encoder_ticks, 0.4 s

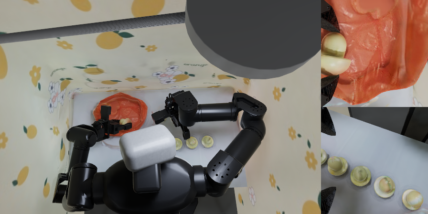R joints -74 -46 92 -133 2 65 97, 234 -154 180, -43 -8 -90, 82 37 -43, 92. L joints 9 27 -2 -121 48 73 0, 357 151 25, 38 -47 -80, -35 -87 35, 77. Camera 6 -47 1377, 30 -1 -95, -7 -100 -1
1200,1525,3096,532,2072,2785,3153,92,2147,2355,2028,676,2594,2882,2051,77

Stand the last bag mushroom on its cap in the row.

1200,1525,3096,532,2072,2785,3153,92,2139,2377,2079,641,2709,2940,2118,63
